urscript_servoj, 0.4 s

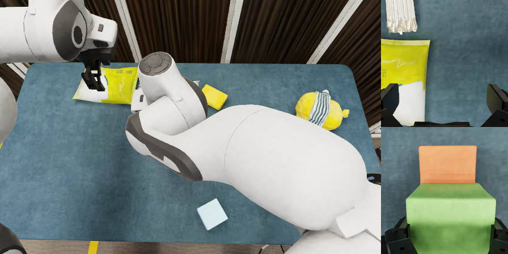R joints 11 23 20 -113 -11 133 -97, 531 43 133, -1 -2 -100, 100 -4 -1, 61. L joints -7 18 6 -99 -2 117 47, 645 237 261, 0 0 -100, -100 2 0, 85. Camera 225 -29 858, 39 1 -92, 0 -100 -1
servoj([0.1837, 0.3990, 0.3410, -1.9721, -0.1912, 2.3208, -1.6864]) # right
rq_move(71) # right
servoj([-0.1172, 0.3158, 0.1104, -1.7213, -0.0397, 2.0367, 0.8146]) # left
rq_move(1) # left

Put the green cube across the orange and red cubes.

servoj([0.1801, 0.3971, 0.3462, -1.9986, -0.1829, 2.3670, -1.7020]) # right
rq_move(134) # right
rq_move(0) # left
